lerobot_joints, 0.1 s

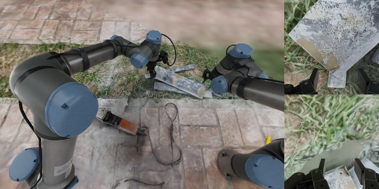R joints -67 -100 -123 -46 90 74, 475 -416 39, 0 0 -100, -79 -61 0, 49. L joints -122 -132 -74 -64 90 39, 554 -30 35, 0 0 -100, -95 -30 0, 64. Camera 72 11 744, 41 2 -91, 3 -100 -1
{"right_j1.pos": -67.0, "right_j2.pos": -100.5, "right_j3.pos": -123.5, "right_j4.pos": -45.7, "right_j5.pos": 89.9, "right_j6.pos": 74.4, "right_grip.pos": 56, "left_j1.pos": -122.3, "left_j2.pos": -132.4, "left_j3.pos": -73.6, "left_j4.pos": -63.8, "left_j5.pos": 90.2, "left_j6.pos": 39.2, "left_grip.pos": 73}

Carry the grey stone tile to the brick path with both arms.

{"right_j1.pos": -67.0, "right_j2.pos": -101.7, "right_j3.pos": -123.8, "right_j4.pos": -44.1, "right_j5.pos": 89.9, "right_j6.pos": 74.4, "right_grip.pos": 41, "left_j1.pos": -122.4, "left_j2.pos": -132.9, "left_j3.pos": -74.7, "left_j4.pos": -61.7, "left_j5.pos": 90.5, "left_j6.pos": 39.2, "left_grip.pos": 74}
